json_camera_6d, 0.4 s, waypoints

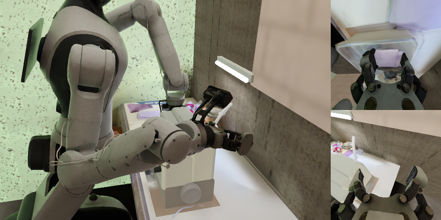R 187 65 735, 77 -1 64, 61 31 -73, 121. L 45 108 1233, 0 93 38, 99 -5 13, 67. Camera 713, 0 -91 -41
{"right": {"position": [0.187, 0.065, 0.735], "rotation": [0.196, -0.950, -0.242, 0.611, 0.312, -0.727], "gripper": 0.121}, "left": {"position": [0.045, 0.108, 1.233], "rotation": [-0.138, -0.375, 0.917, 0.990, -0.054, 0.128], "gripper": 0.067}}

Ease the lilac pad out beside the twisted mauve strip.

{"right": {"position": [0.187, 0.065, 0.735], "rotation": [0.196, -0.950, -0.242, 0.611, 0.312, -0.727], "gripper": 0.121}, "left": {"position": [0.036, 0.070, 1.290], "rotation": [-0.139, -0.378, 0.915, 0.990, -0.062, 0.125], "gripper": 0.052}}
